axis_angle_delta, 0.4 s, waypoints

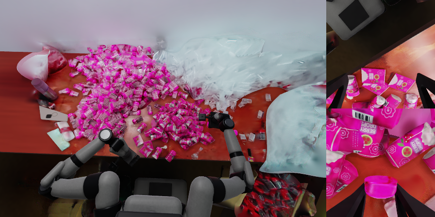R 495 -322 59, 2 17 -98, 100 -8 1, 37. L 252 174 130, -2 -2 -100, 57 82 -3, 89. Camera 68 -37 1138, 44 2 -90, 4 -100 -1

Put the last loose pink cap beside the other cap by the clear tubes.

right position: -6.3 -12.8 -0.4; rotation: -0.27 -0.02 0.96 24.1; gripper: 2.7
